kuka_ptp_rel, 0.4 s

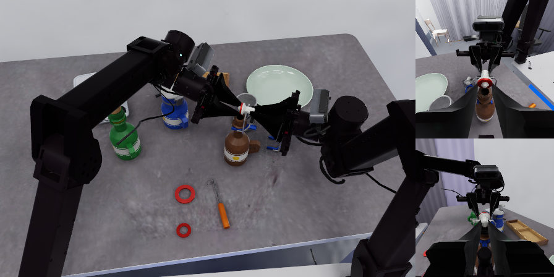R joints 3 99 30 78 -64 7, 342 -136 190, 39 92 6, 92 -39 0, 13. L joints -32 134 124 -56 63 65, 359 -94 189, -33 -86 -39, -93 36 0, 26. Camera -117 14 717, 60 -6 -80, -10 -100 0

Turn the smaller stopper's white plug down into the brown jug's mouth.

R: PTP_REL {A1 0.39, A2 -0.01, A3 0.01, A4 0.03, A5 0.23, A6 0.01}
R: GRIP(7.1)
L: PTP_REL {A1 0.19, A2 -0.59, A3 -0.63, A4 -0.17, A5 0.05, A6 0.13}
L: GRIP(41.0)
